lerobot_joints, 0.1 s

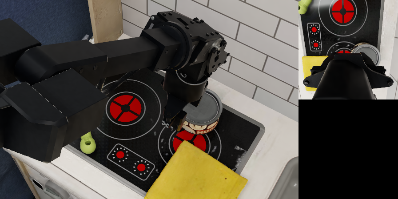R joints -8 23 13 5 57 -102, 342 -37 64, -1 8 -100, 100 1 -1, 43. Camera 30 -191 635, 44 30 -84, 56 -83 0
{"j1.pos": -8.0, "j2.pos": 22.8, "j3.pos": 12.6, "j4.pos": 5.1, "j5.pos": 57.1, "j6.pos": -101.8, "grip.pos": 77}

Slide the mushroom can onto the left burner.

{"j1.pos": -11.1, "j2.pos": 27.1, "j3.pos": 5.2, "j4.pos": 5.7, "j5.pos": 61.1, "j6.pos": -109.3, "grip.pos": 78}
